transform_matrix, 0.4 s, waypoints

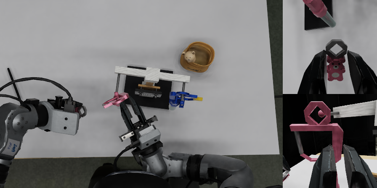R 251 34 189, 87 40 30, 45 -89 -12, 13. L 233 153 144, 19 -62 -76, -93 14 -35, 28. Camera 109 0 1028, 18 0 -98, -1 -100 0
right matrix: -0.217 0.448 0.867 0.251 -0.240 -0.886 0.397 0.034 0.946 -0.122 0.300 0.189; gripper: 0.013
left matrix: -0.327 -0.925 0.194 0.233 -0.769 0.141 -0.624 0.153 0.550 -0.353 -0.757 0.144; gripper: 0.028

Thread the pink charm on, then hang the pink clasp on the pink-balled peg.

right matrix: -0.238 0.385 0.892 0.252 -0.216 -0.916 0.338 0.034 0.947 -0.112 0.301 0.188; gripper: 0.000
left matrix: -0.061 -0.902 0.428 0.250 -0.637 -0.295 -0.712 0.129 0.769 -0.316 -0.556 0.195; gripper: 0.000
